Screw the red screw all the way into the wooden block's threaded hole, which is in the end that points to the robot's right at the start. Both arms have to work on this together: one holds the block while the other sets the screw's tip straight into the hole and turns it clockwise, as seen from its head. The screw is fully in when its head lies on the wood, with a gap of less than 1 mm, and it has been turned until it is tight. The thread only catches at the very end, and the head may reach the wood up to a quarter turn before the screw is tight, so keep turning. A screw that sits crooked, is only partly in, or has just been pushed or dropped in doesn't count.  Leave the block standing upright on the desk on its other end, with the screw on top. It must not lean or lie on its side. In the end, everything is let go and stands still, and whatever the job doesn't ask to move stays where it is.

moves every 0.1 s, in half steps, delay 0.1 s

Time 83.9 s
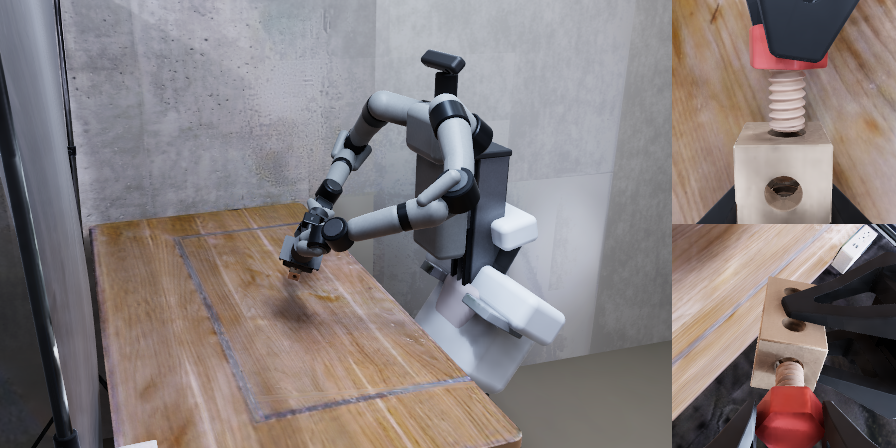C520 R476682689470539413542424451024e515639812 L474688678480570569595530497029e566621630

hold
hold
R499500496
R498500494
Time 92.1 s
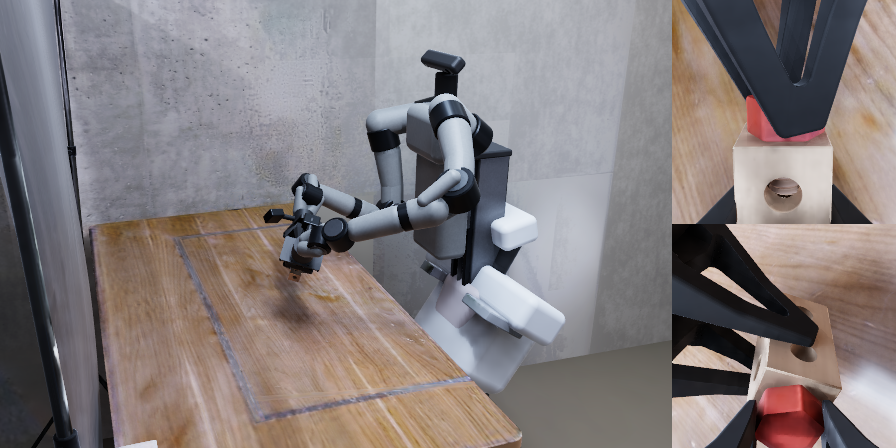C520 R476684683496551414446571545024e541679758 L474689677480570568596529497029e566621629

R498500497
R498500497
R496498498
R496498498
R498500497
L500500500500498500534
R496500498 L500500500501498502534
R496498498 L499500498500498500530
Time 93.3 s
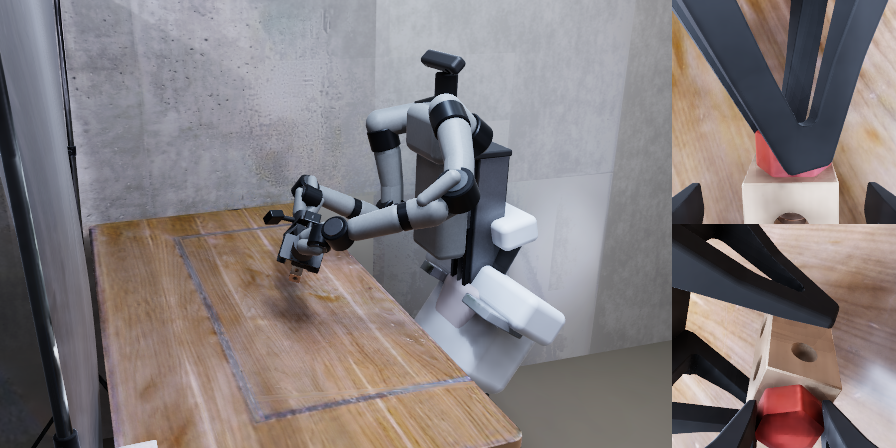C520 R476685683496550413447573544024e541679759 L474688678480569569595530497061e566621629

L507482474
L512458456
L514454452
R497504507508490497490 L512444461
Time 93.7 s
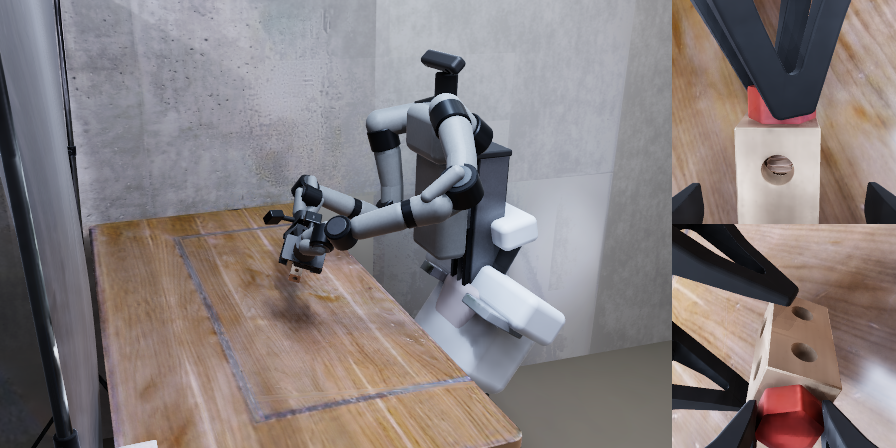C520 R476685683496550413447573544024e539678760 L475684671480570568596529499061e569617628

R495506511515478497490 L517440465
R487504513518480502490 L513446465
R487502513518480505490 L513442465
R494506513518476502490 L519436471
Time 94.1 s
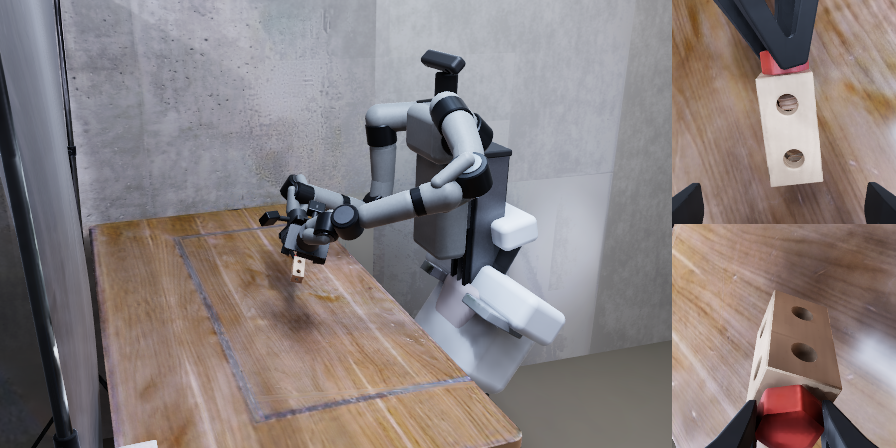C520 R475685684510556418443571541024e528674765 L478674665480570569596529499061e573610627

R493506514518478502490 L516440473
R488504515520480506490 L513438470
R490506514522478505490 L519436471
R492502513518482505490 L516442473
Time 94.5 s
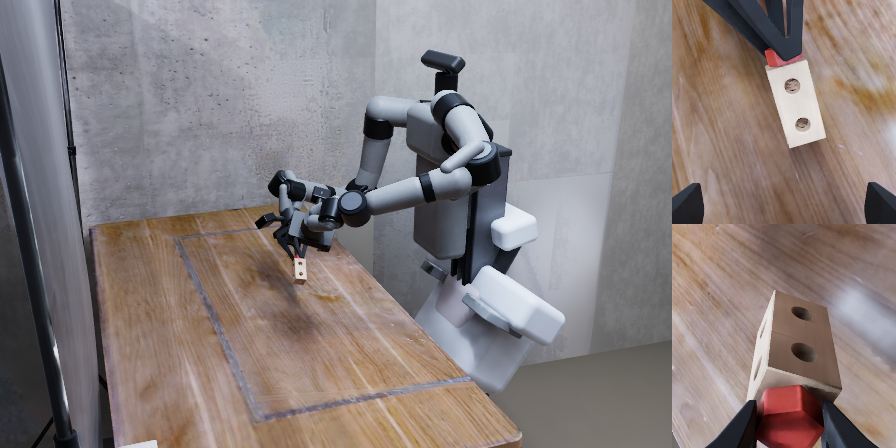C520 R475687686522567429436565541024e516665772 L482663659480570569596529499061e577604626

R487500516520480506490 L506466484
R492508517525472505490e422406527 L503488501
R479506523529472512490e421388521 L504496507
R468500528530476516490 L504496507
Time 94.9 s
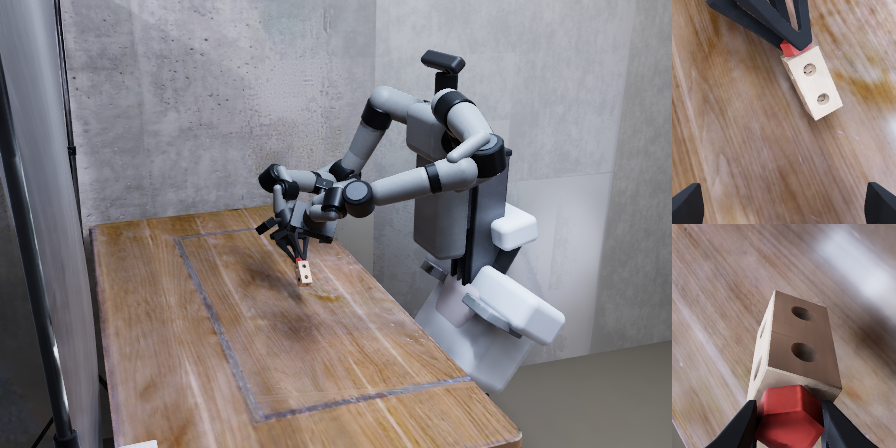C520 R475689689532577445427557537024e503650775 L482659656479570568595530499061e578601626

R473500525529474515490 L503496505
R478502522529474515490e453380483 L502498503
R474500522527474518490e464384478
R469496523524474522490
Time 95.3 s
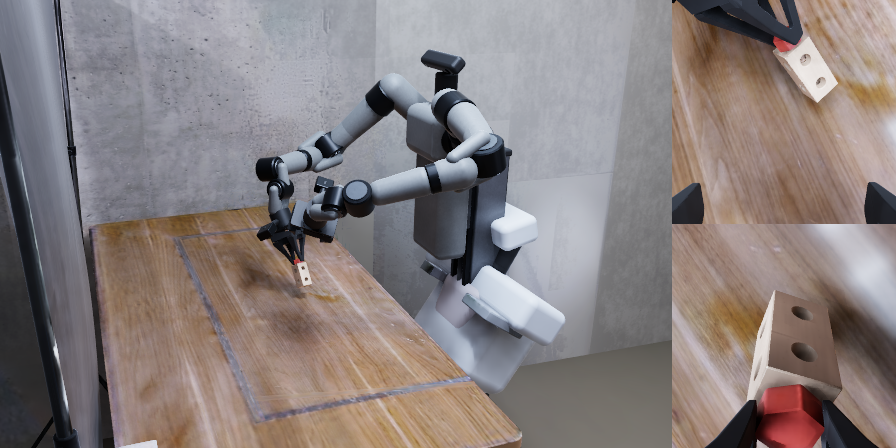C520 R474691693535588468416545532024e493630773 L482659657480570568595530497061e578601626

R471496521524474522490
R478500517525474520490
R482498509523472521490e498426453
R481498510521472525490e503432457
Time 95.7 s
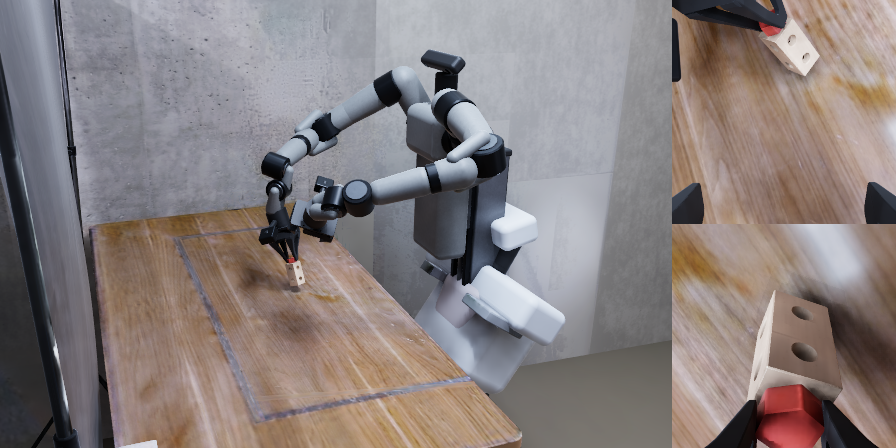C520 R470693699527596491407528523024e491615767 L482658657480570568595530497061e578601626

R481494510518476524490
R484496508515480519490
R487500506513482516490
R491500504507490510490
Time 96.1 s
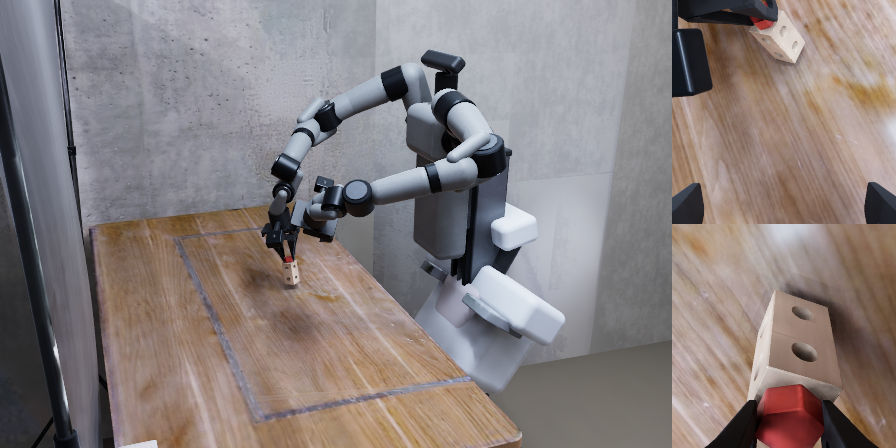C520 R468694702515599505402514512024e492607761 L482658657480570568595530497061e578601626

R489498502507490510490
R488502508509488513490e506474480
R490502507510486515490e508472476
R488496503510486515490
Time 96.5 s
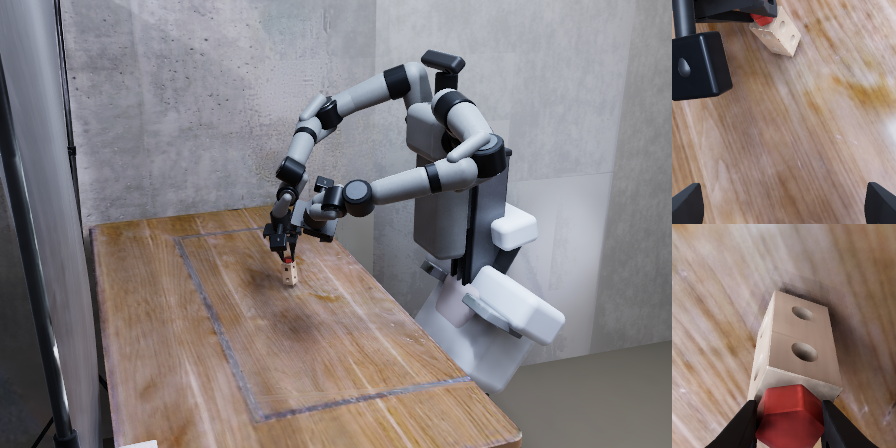C520 R467695704509599512401508506024e492604759 L482658657480570568595530497061e578601626

R488496500507490510490
R492498498502494506490
R490498499
R493498500
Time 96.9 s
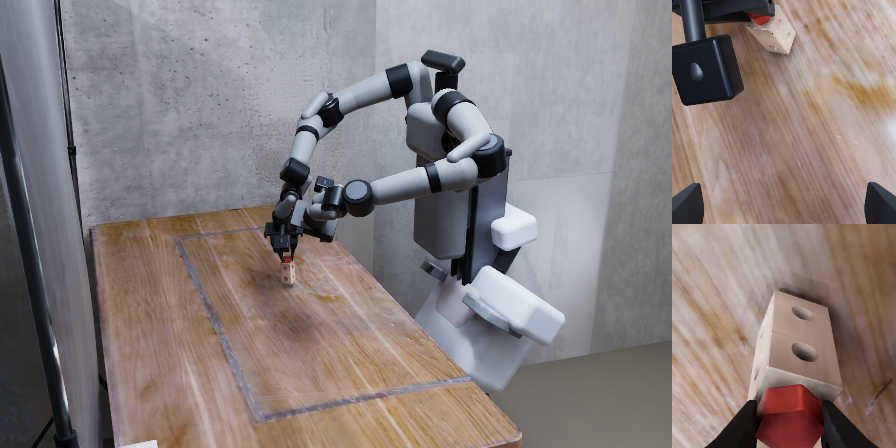C520 R467694704506599514400505502024e493602757 L482658657480570568595530497061e578601626

R493500500
R494500502
R494498502
R496498501
hold
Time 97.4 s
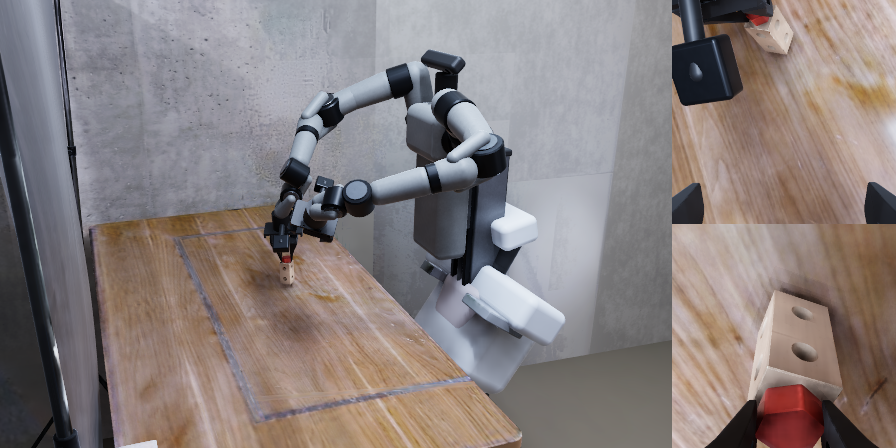C520 R466694704504599514400504502024e493602757 L482658657480570568595530497061e578601626

hold
R500506500
R500510500
R501512502
R501512502
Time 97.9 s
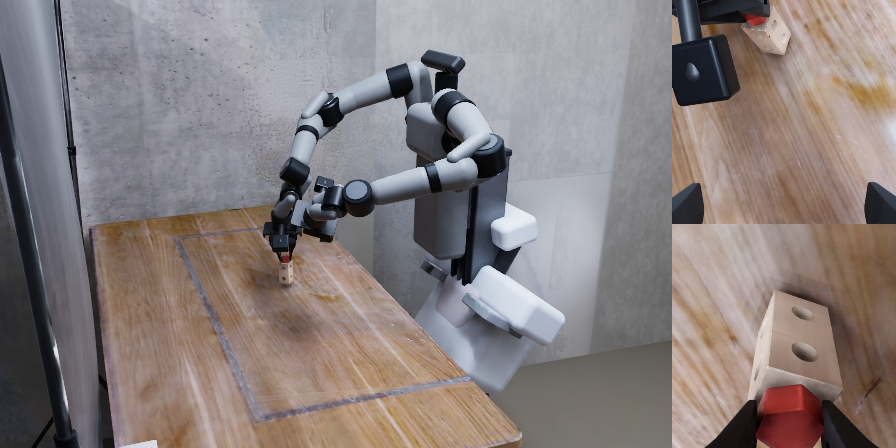C520 R465694704503599514400503501024e493602757 L482658657480570568595530497061e578601626

R502514499
R503514501e504498488
R504514499e504496488
R500500500500500500490
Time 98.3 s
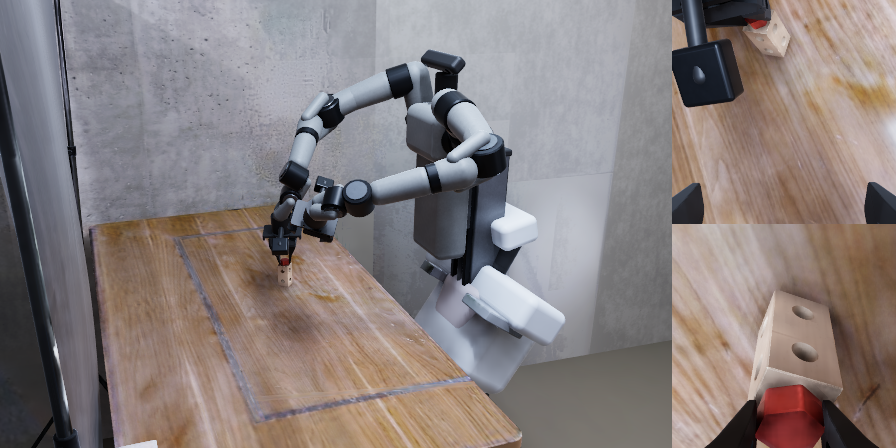C520 R465696704503599514400503501024e493603756 L482658657480570568595530497061e578601626

R500500500
R506506501
R506506501
R506504501
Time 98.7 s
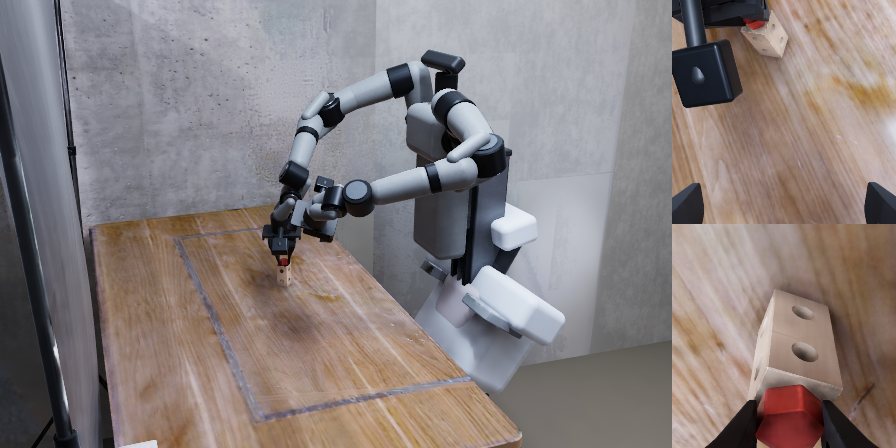C520 R464696704502599514400502501024e493602756 L482658657480570568595530497061e578601626

R506504501501502497524
R506502501501502497524
R506502501501500497521
hold
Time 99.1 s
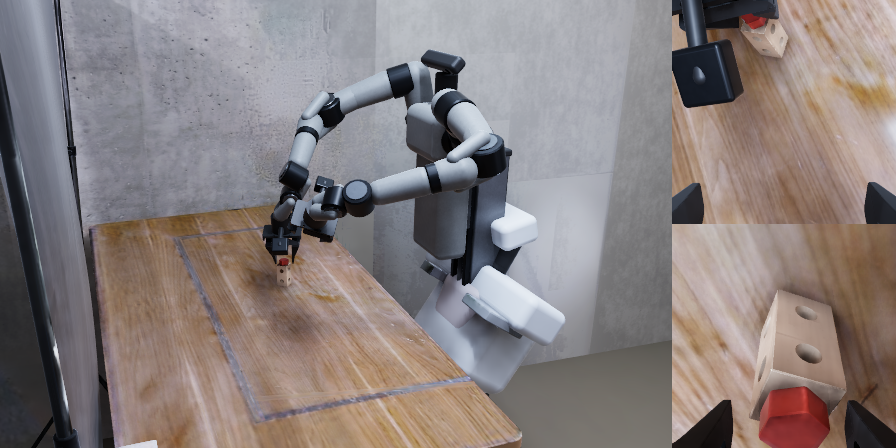C520 R465696704502599515400502501046e493602756 L482658657480570568595530497061e578601626

hold
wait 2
R499478498
R501458497
R497438495
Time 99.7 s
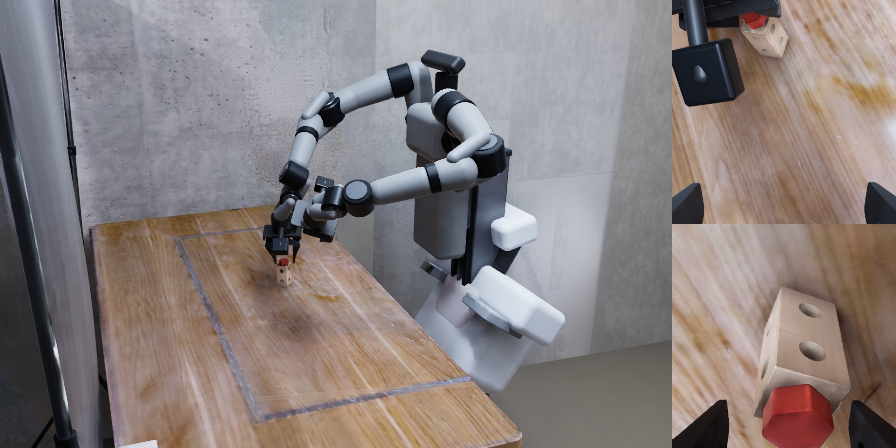C520 R465694704503599514400503500046e494600755 L482658657480570568595530497061e578601626

R498430494
R495422489
R496416479
R498444482
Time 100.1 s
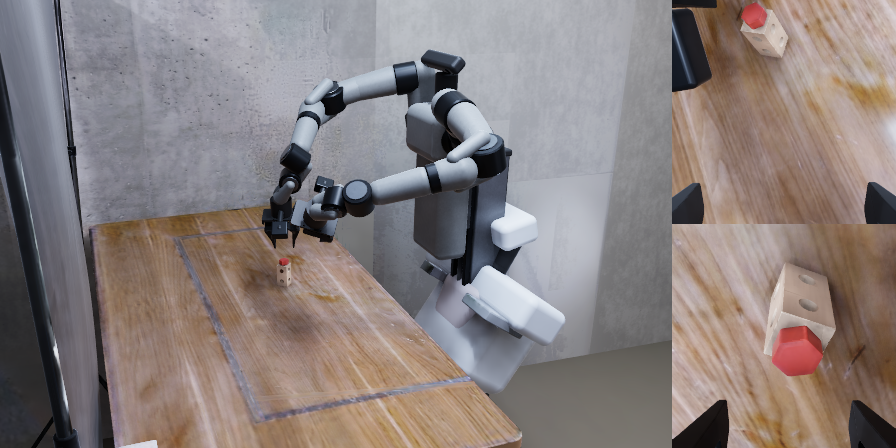C520 R464680702503599515400503501046e495592755 L482658657480570568595530497061e578601626

R498476494
R503496501
R504500502
hold
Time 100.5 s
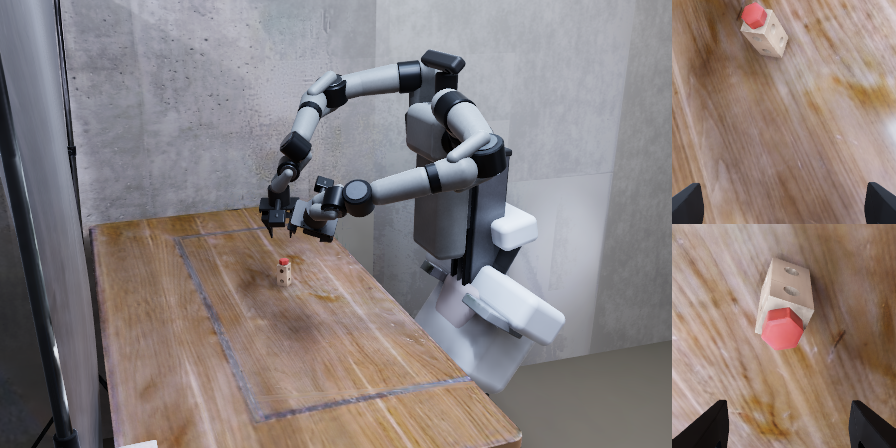C520 R463676701501599514400501501046e496588754 L482658657480570568595530497061e578601626

R504500502
hold
hold
hold
hold
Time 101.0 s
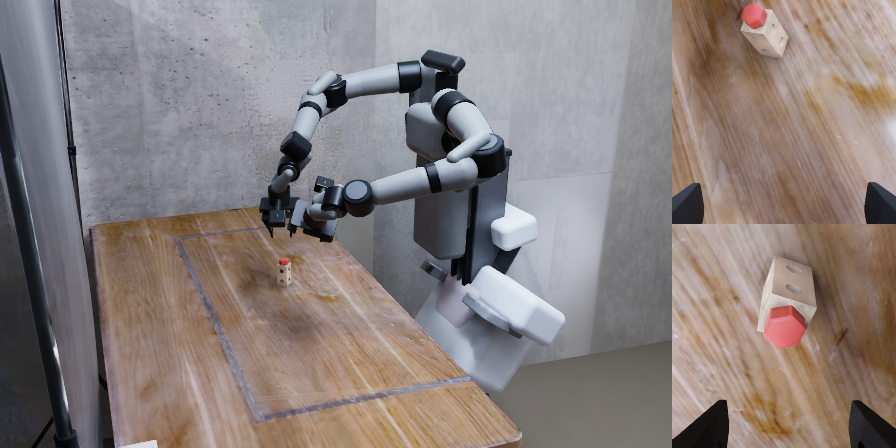C520 R463676701501599515400501501046e496588754 L482658657480570568595530497061e578601626

hold
hold
hold
hold
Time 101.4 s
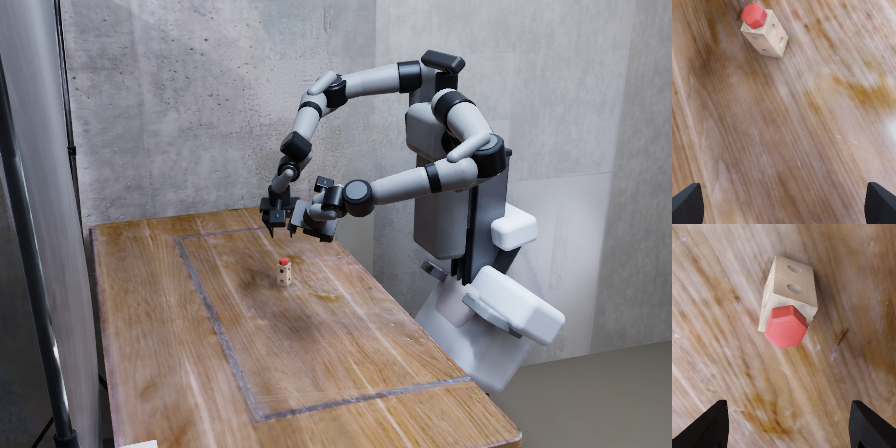C520 R464676701501599515400501501046e496588754 L482658657480570568595530497061e578601626

hold
hold
hold
hold
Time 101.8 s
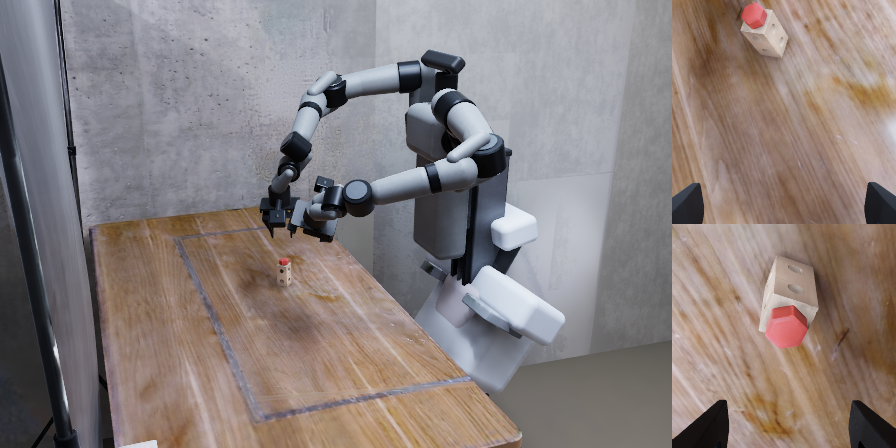C520 R464676701502599515400501501046e496588754 L482658657480570568595530497061e578601626

hold
hold
hold
hold
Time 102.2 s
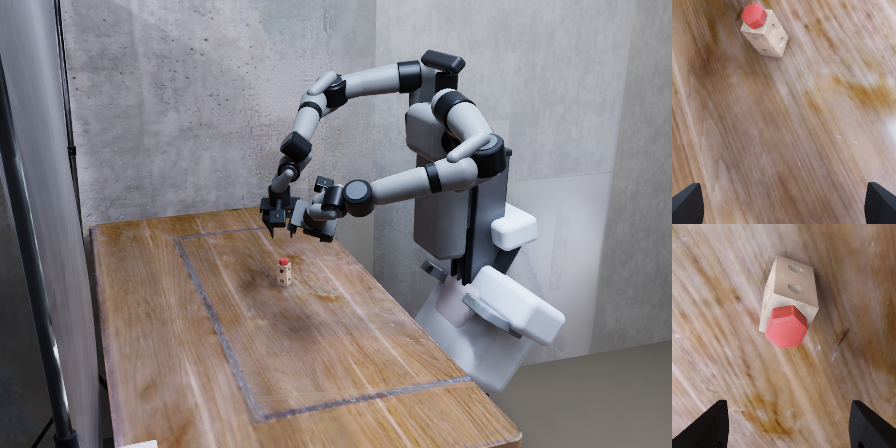C520 R464676701502599515400501501046e496588754 L482658657480570568595530497061e578601626

done
